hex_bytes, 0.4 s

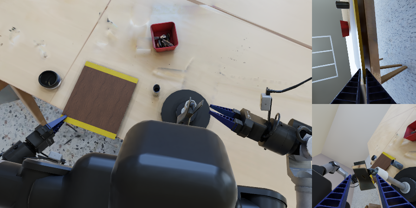R 168 761 151, -89 -3 46, 22 84 50, 55. L -334 956 156, 66 31 69, -21 95 -22, 12. Camera 983, 0 98 22, 100 0 0

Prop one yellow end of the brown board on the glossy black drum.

94B8B265F8008008007537FB6987C28027FA805FFF
